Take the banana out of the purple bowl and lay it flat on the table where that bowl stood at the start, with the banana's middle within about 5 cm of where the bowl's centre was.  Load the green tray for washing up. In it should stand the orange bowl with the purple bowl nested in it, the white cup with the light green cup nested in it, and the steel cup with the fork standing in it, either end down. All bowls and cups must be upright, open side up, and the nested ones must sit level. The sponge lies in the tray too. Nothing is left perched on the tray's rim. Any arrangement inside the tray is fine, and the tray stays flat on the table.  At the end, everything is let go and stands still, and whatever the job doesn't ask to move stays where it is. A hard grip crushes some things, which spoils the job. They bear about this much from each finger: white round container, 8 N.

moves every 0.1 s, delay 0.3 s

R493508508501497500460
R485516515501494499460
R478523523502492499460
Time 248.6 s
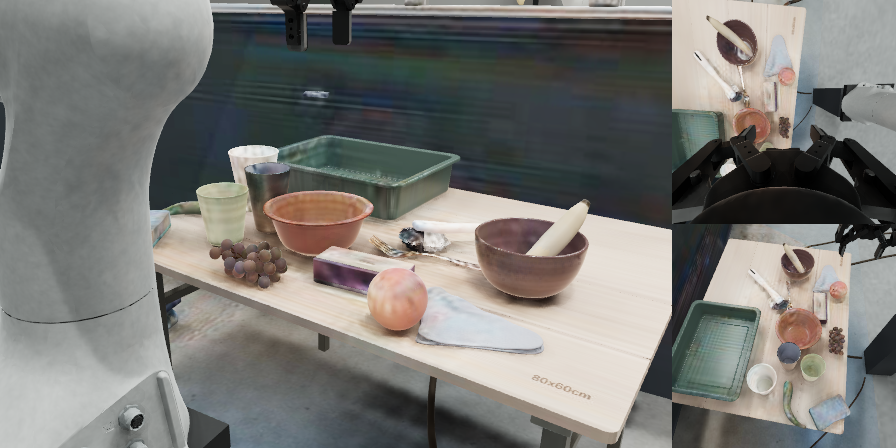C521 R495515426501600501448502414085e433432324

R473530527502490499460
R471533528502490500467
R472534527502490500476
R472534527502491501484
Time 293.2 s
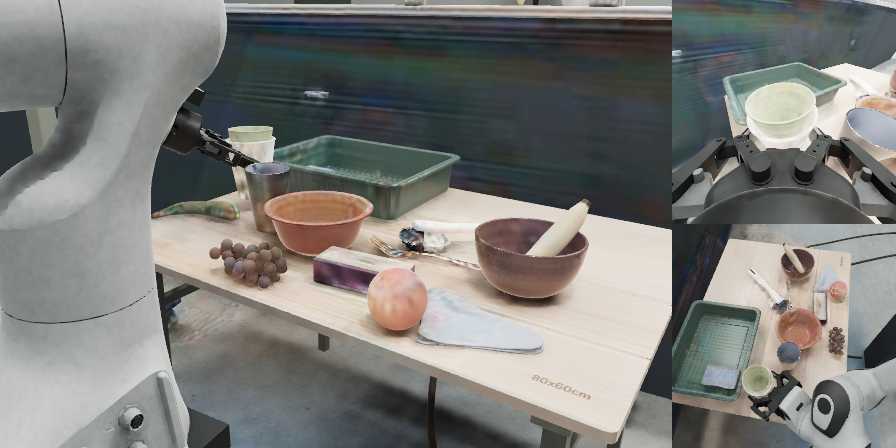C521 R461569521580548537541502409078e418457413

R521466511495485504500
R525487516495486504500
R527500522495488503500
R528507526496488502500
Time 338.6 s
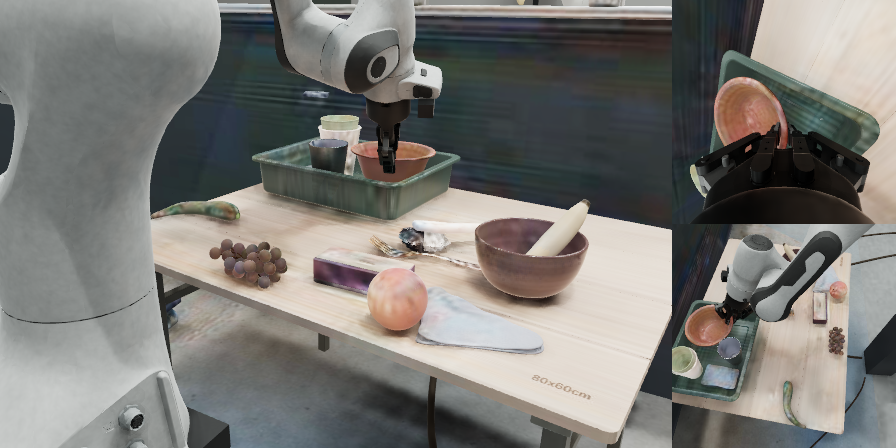C521 R524574523508591540483541410009e477455414

R498512498
R499509499
R500506499
R500504499
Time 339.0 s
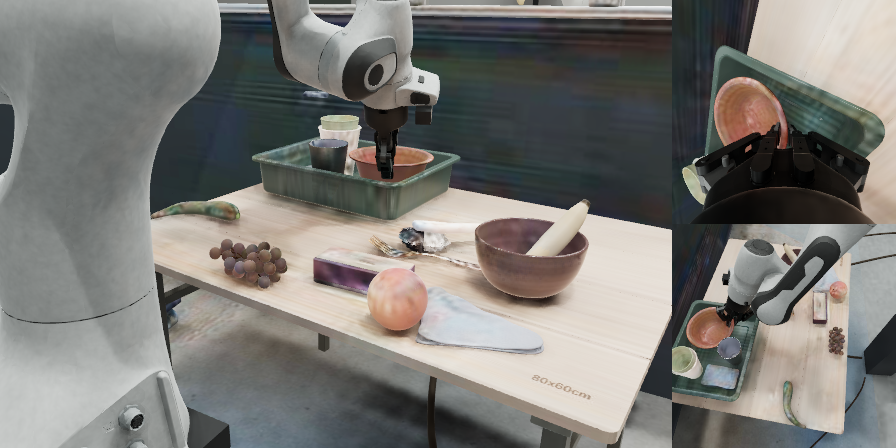C521 R523577522508591540484541410009e477456415

R500503499
R500503499
R500503499
R500503499
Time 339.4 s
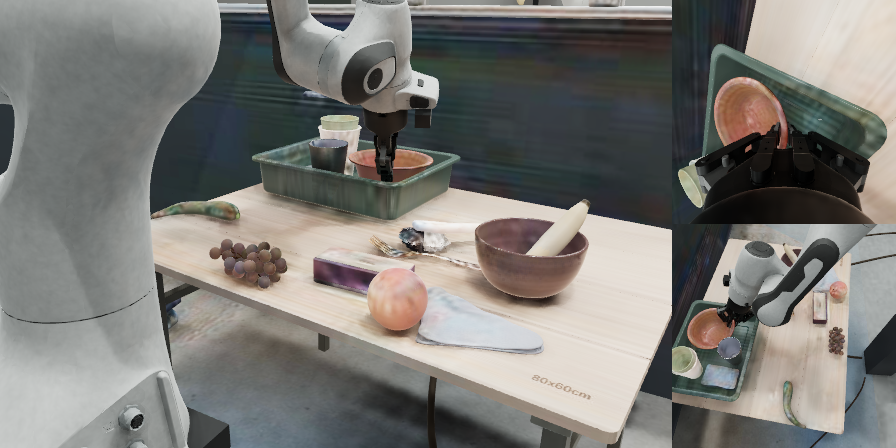C521 R523578522508591540483541410009e478457415

R499502499
R499502499
R499502499
R499502499
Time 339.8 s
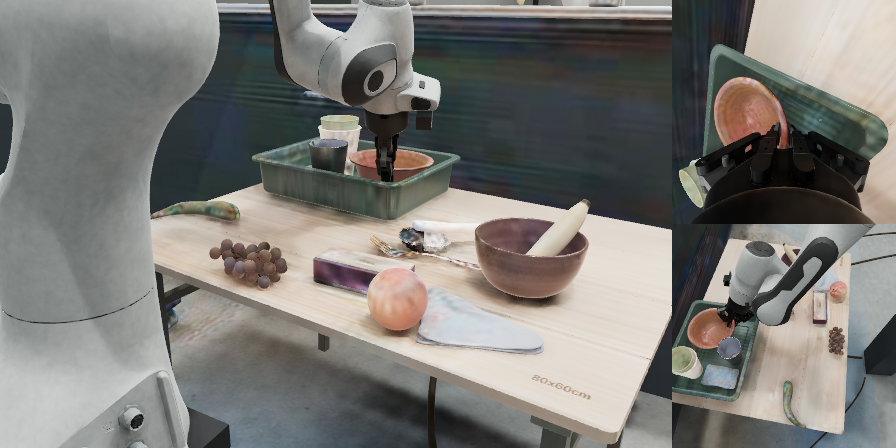C521 R523578522507591541483542411009e478457415

R499502499
R499501500
R499501500
hold
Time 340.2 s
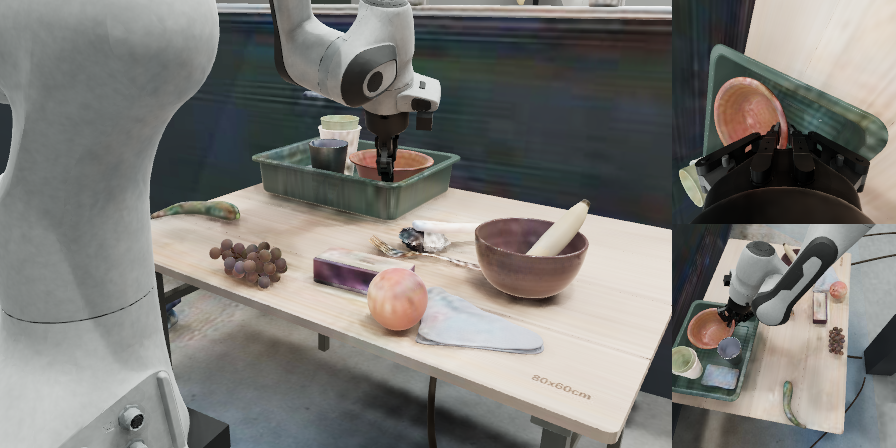C521 R523578522507591541483542411009e478457415

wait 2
R499501500500500500517
R499501500500500500517
R499501500500500500517
R500500500500500500508
R502497501
R502496501
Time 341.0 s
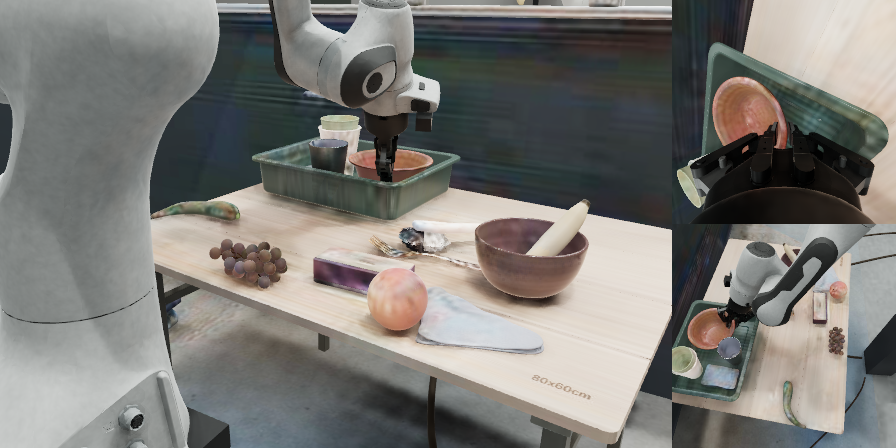C521 R523579522507591541483542411021e479457415

R502496501
R502496501
R502496501
R502496501
R501497500
R501498499
R500494497
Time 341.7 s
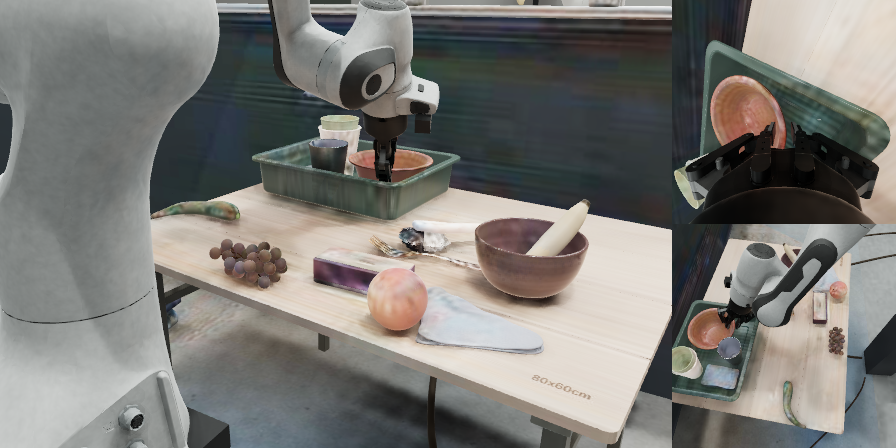C521 R523579522507591541483542411025e479457415

R499489494
R498480489
R496473483
R497466473496497501500
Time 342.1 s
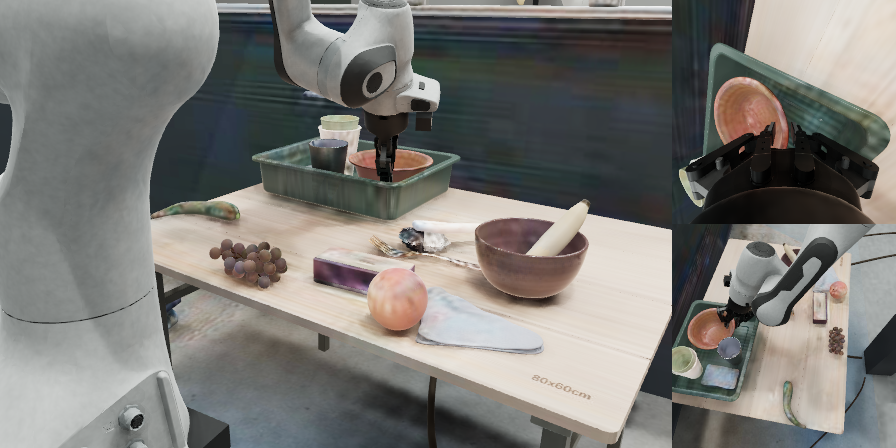C521 R523578523507591542483543411025e478457415

R499462465494494501500
R504469457491491502506
R508477451489489502506
R511488448488488501505
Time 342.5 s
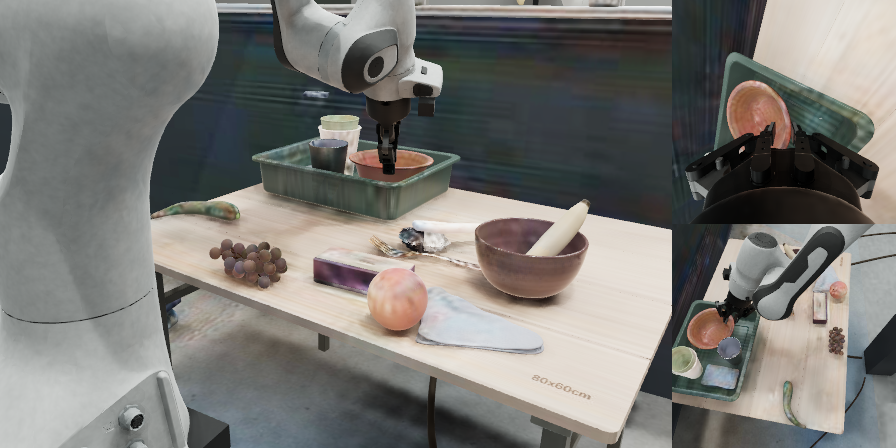C521 R524571521508590543484543411025e478452411

R512495447487487501500
R511499448487487501500
R511500449488487500500
R511499449488487500500
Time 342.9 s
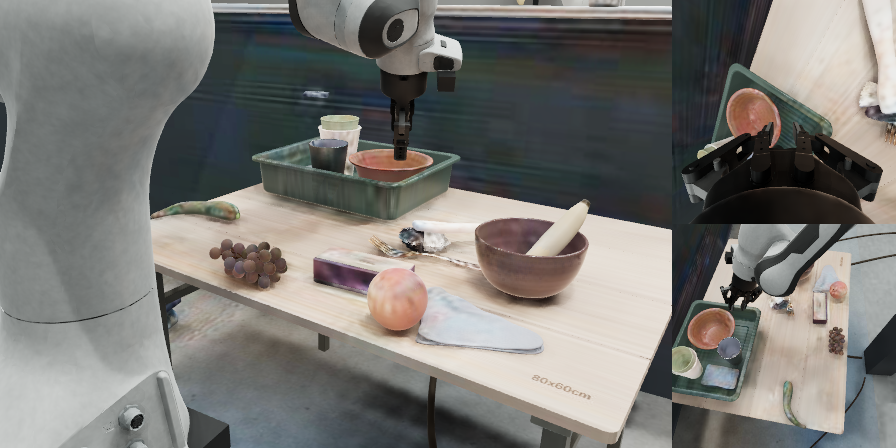C521 R528563510503593536492536407031e477445404

R511499449488487500500
R511498449488487499500
R512498450488488499500
R512498450488488499500
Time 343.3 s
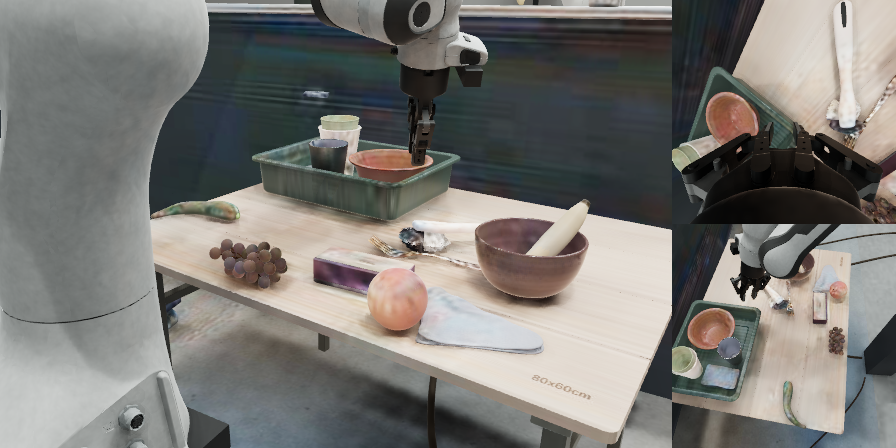C521 R533562499499596528502528404032e479442399

R512498450488488499500
R513498449488487498500
R513497449488487498500
R513497449488487498500
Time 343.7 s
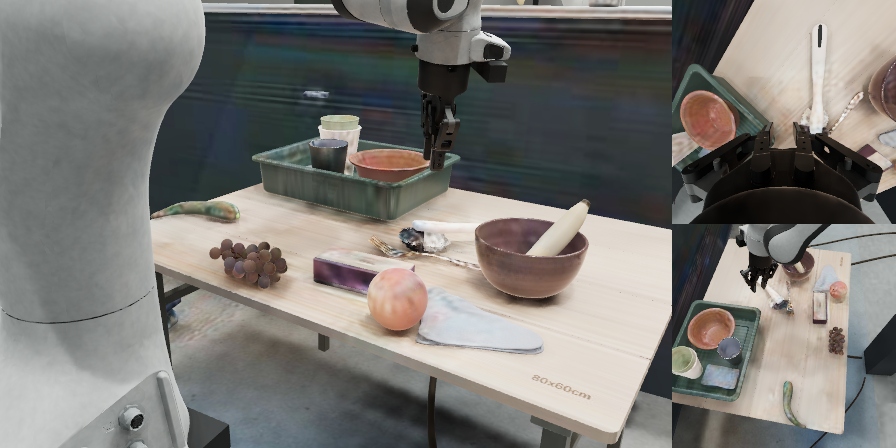C521 R538562487498598519513519403032e479440395

R513497449488488498500
R513497449488488497500
R513498450489488497500
R507498462491491498500
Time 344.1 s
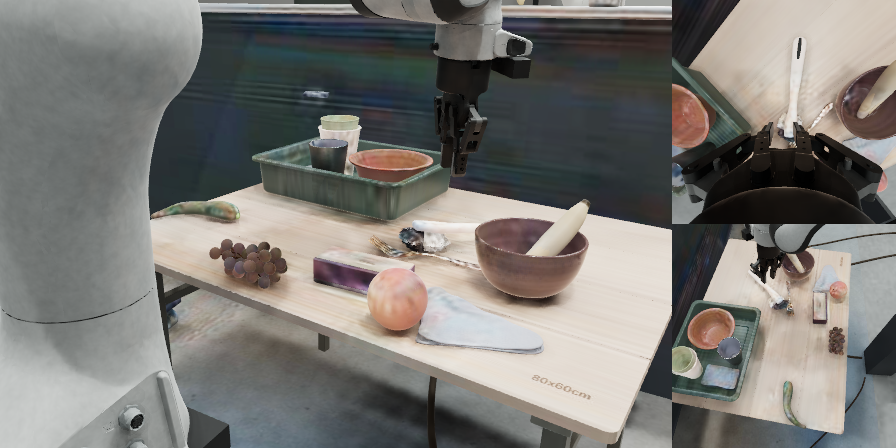C521 R544561475498599510525510404032e480438392

R506499465492492498500
R505500467492492498500
R505500468492492498500
R504500471492493498500
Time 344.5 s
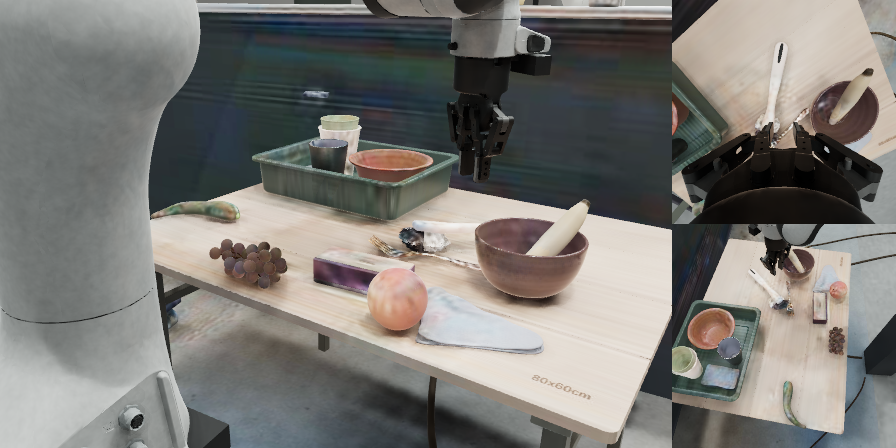C521 R549560463501600501536501407032e480436388

R503503475493494498500
R501505479493494498500
R500507481494495499500
R501507483494495499500
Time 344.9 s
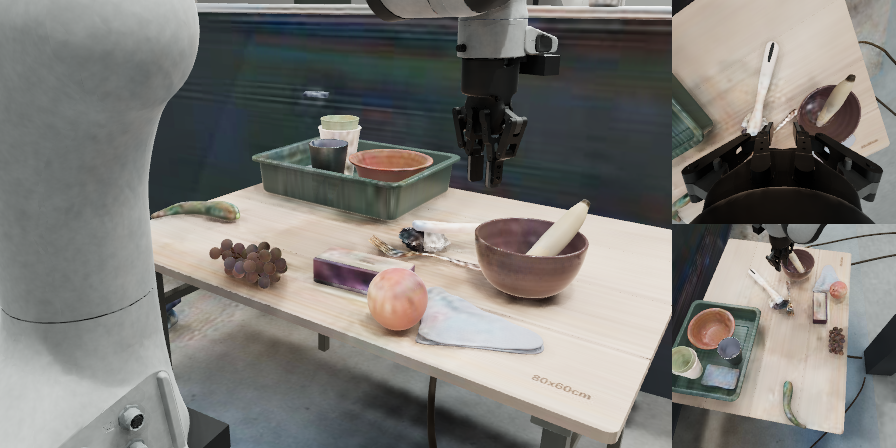C521 R552561457503600497542496409032e480436387

R502508483494496498500
R503508484494496498500
R503509485495496498500
R502508488496497498500
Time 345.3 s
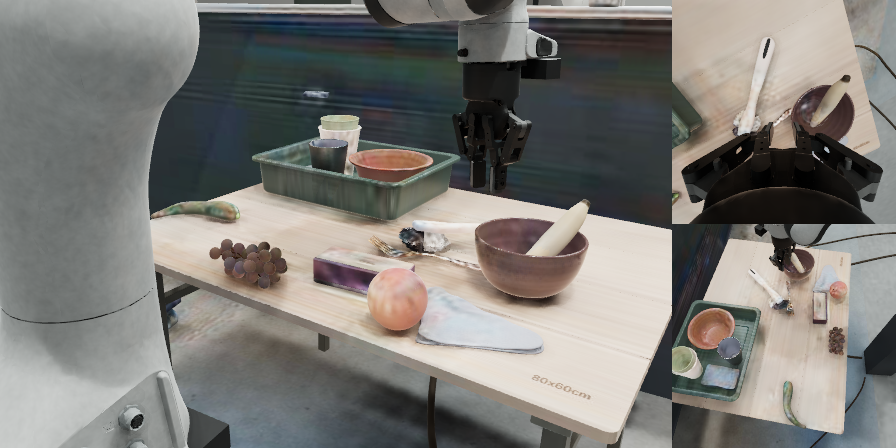C521 R552562454504600493546492411032e480436387

R502507491496497499500
R502505493497498499500
R503505494497498499500
R503505494497499499500
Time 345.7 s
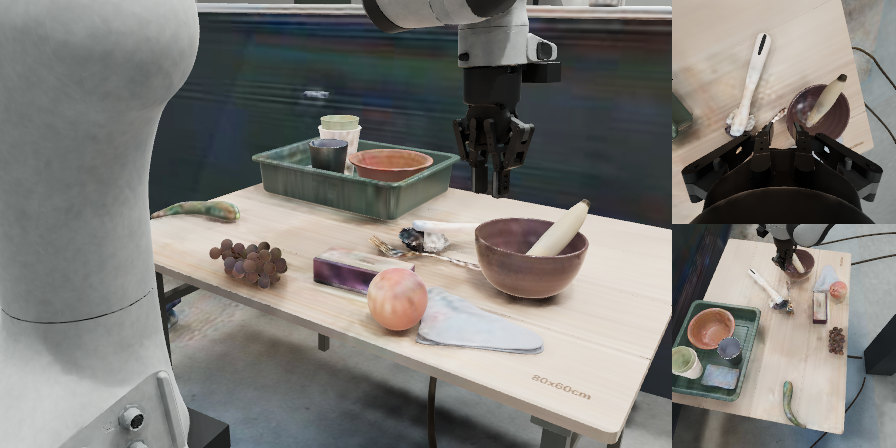C521 R553563452505599491548490413032e480436387

R503505494497499499500
R502505495
R501504496
R500502498
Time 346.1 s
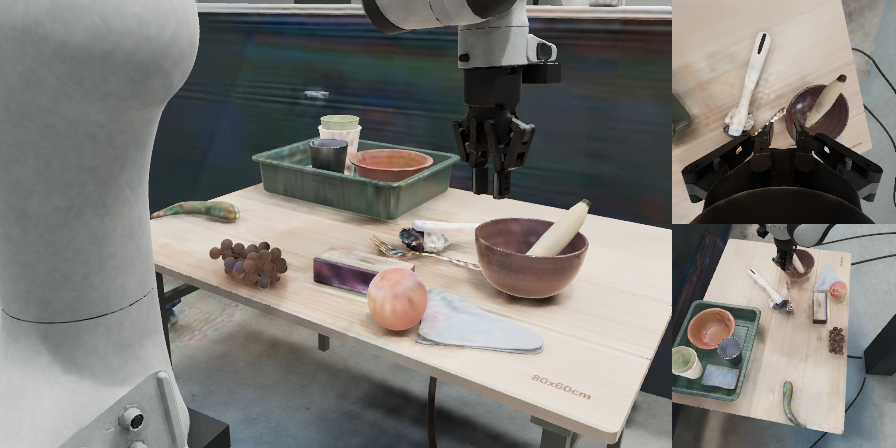C521 R553563451505599490549489413032e480436387

hold
hold
hold
hold
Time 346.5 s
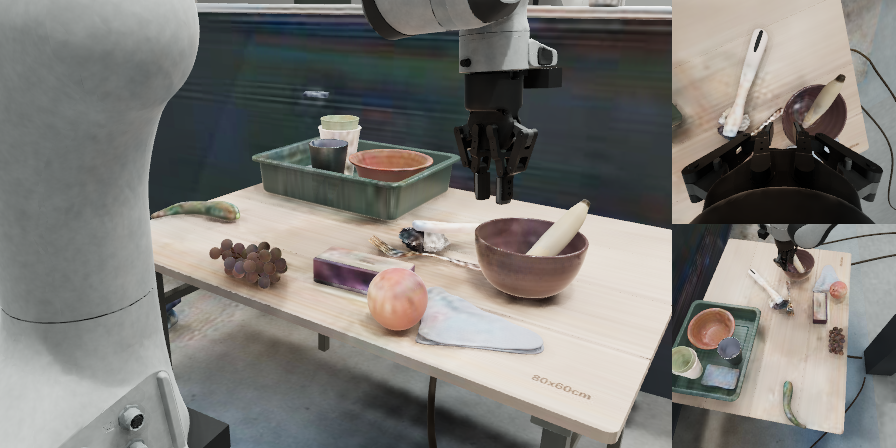C521 R553565450506599488550487414032e480436387

hold
hold
hold
hold
hold
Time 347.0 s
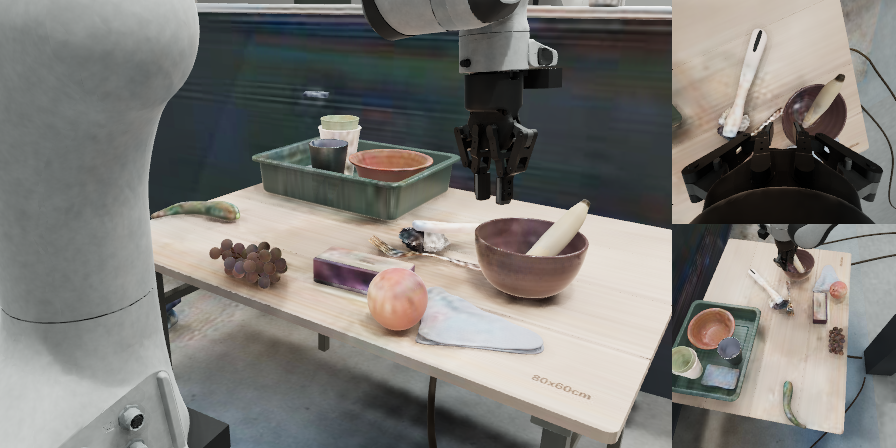C521 R553565450506599488549487414032e480436387

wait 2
R501507499
R502515499
R502519499
R502522499
R503522501
R504520502
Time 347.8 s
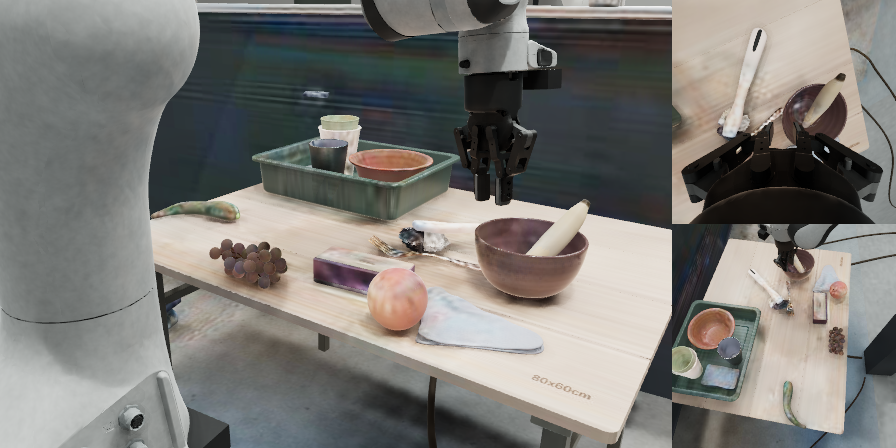C521 R553566449506599488549487414032e481436388

R505518502
R505515503
R505514503
R505514503502500498500
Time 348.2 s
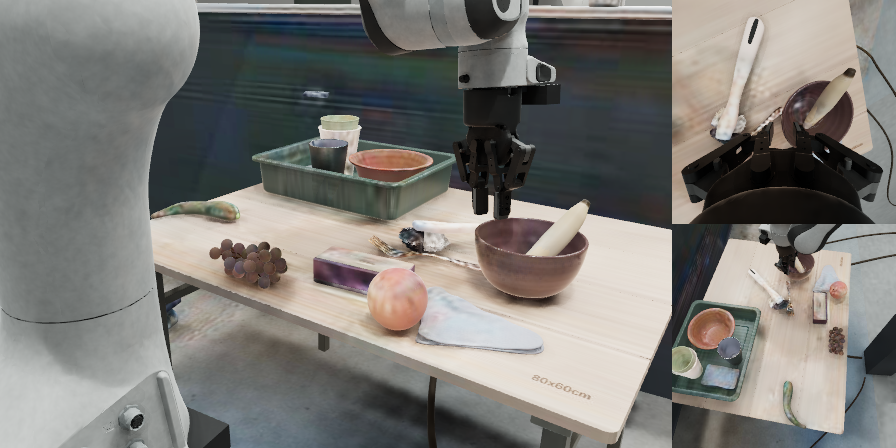C521 R553570448505599487549486414032e482438390

R505514503502500498500
R504512502
R504510502
R503508503
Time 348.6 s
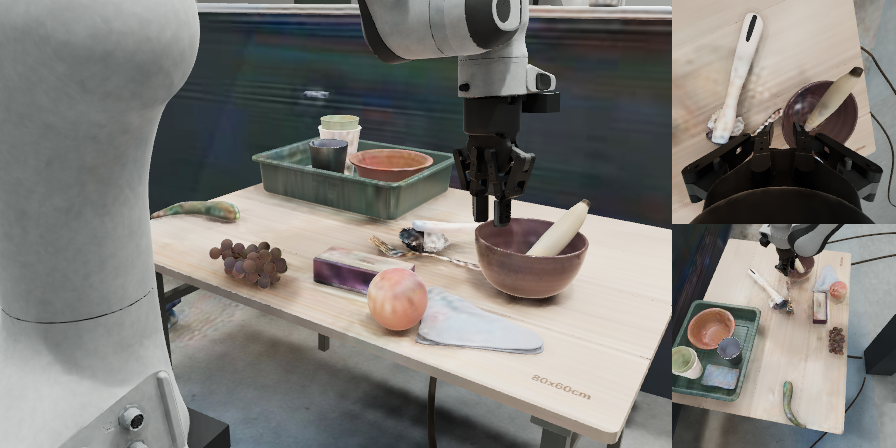C521 R553573448505599486549486414032e483439391

R503506503
R503506503
R503506503
R502505502
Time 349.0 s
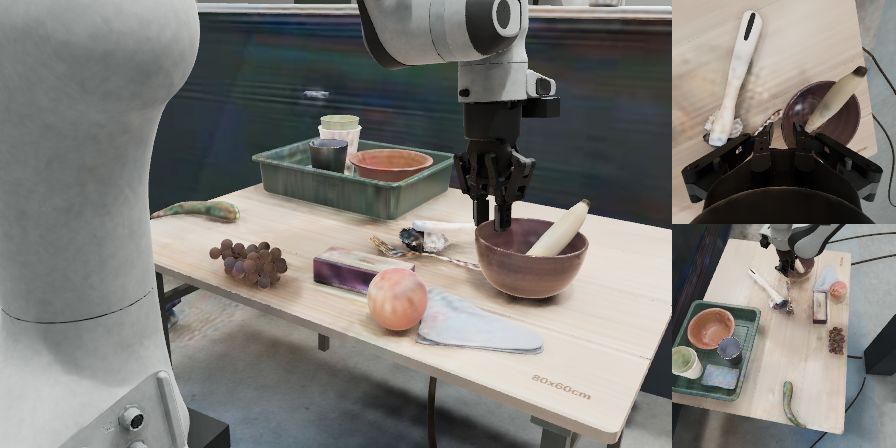C521 R553574448505599486549486414032e484440391

R501504500
R501502499
hold
hold
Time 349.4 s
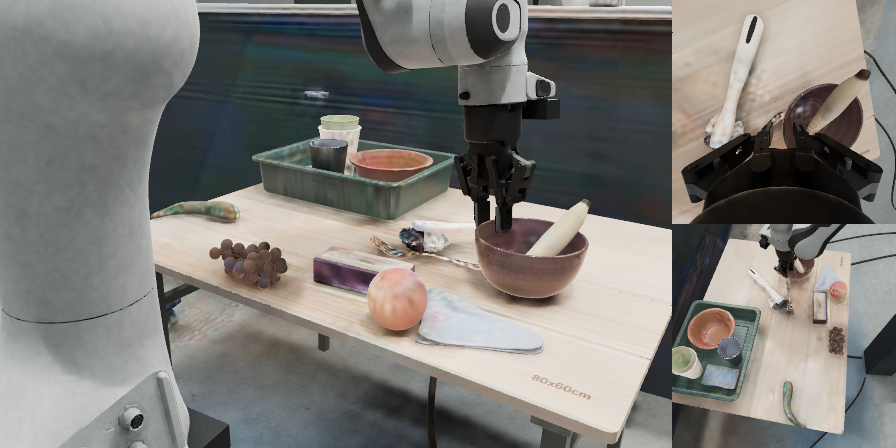C521 R554575449506599488549486414032e484440392

hold
hold
R499499500500500500468
R499499500500499500468
R499499500500499500471
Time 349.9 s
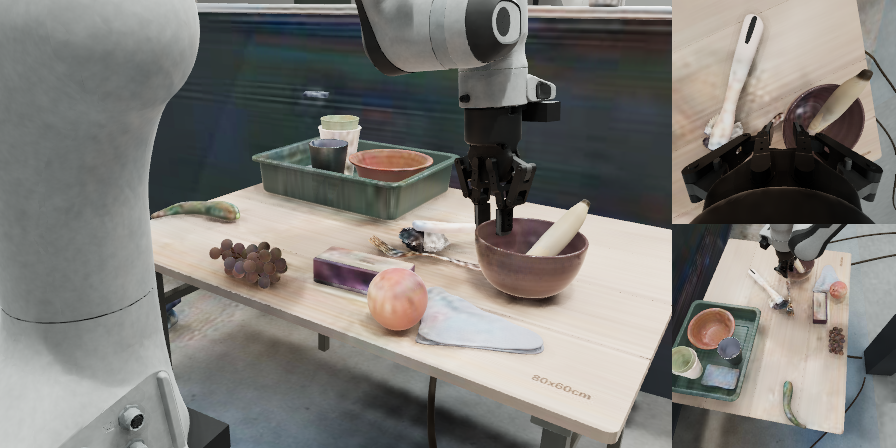C521 R554576449507599488549486414032e484440392

R499499500501500500479
R499499500501500500488
R499499500501500501493
R499499500500500501493
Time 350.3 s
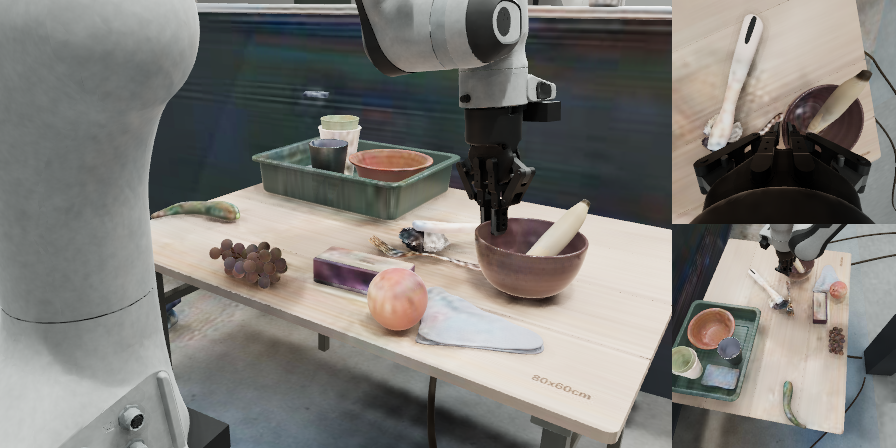C521 R554576449507599488549486414009e484440392

R499499500500500501493
R498499500
R498499500
R498499500
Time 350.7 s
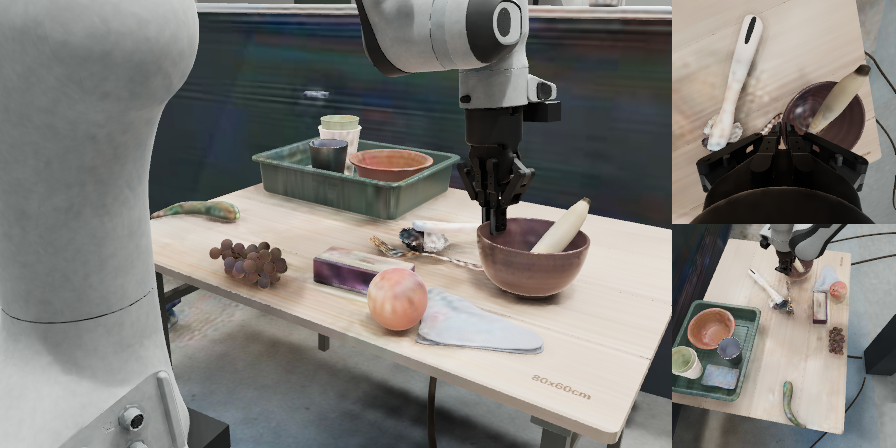C521 R554576449507599488549486414007e484440392

R498499500
R498489501
R498480501
R496472506500495501493
R493467511500491501493
R489467519500484501493
R486469525499480501493
R485472529499476500493
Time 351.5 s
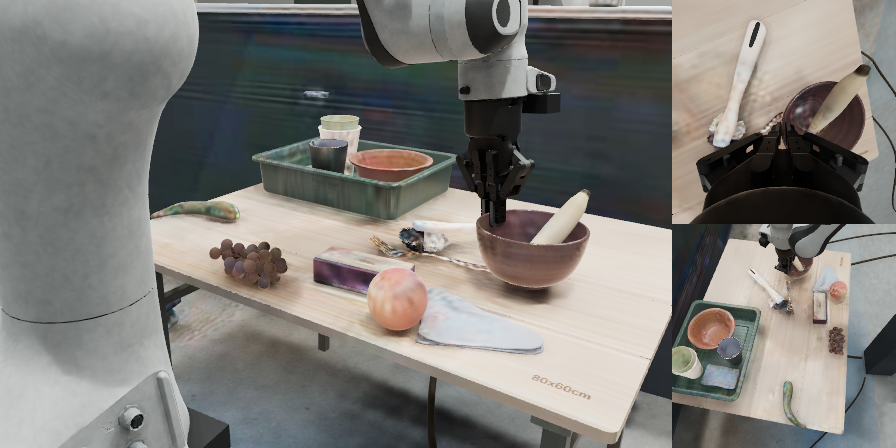C521 R554572450507599489550487415007e483439390

R486475531498475500493
R487478533497474499493
R487480534497473499493
R487483535497473499493
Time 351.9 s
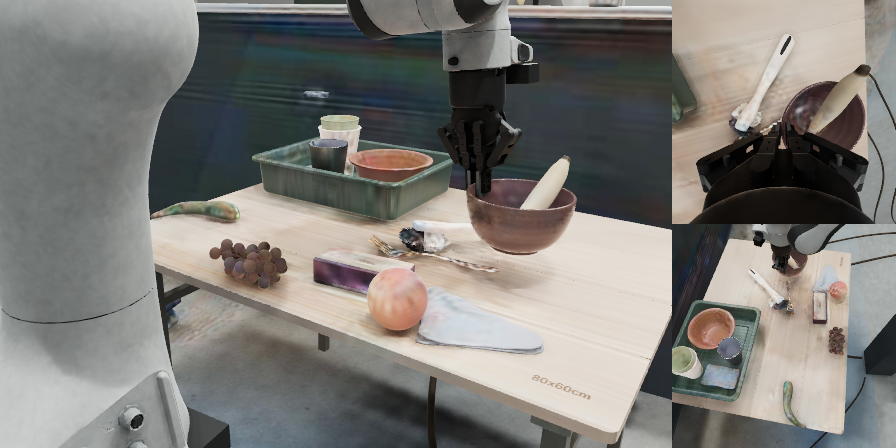C521 R549564458508599493566489425007e479436388

R488485536497473499493
R488487537497473499493
R489488538497474499493
R489490539497474499493
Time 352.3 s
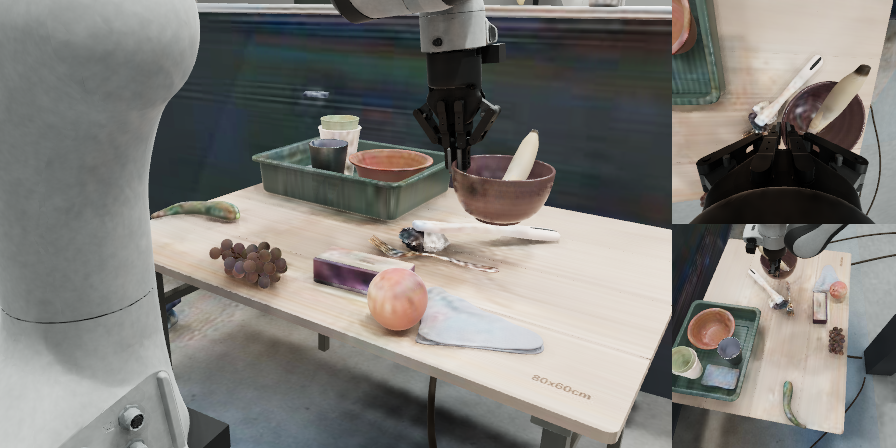C521 R543558468510599495583489445007e477435388

R489492540497474499493
R490494541497473499493
R490496542497473499493
R490496543497473499493
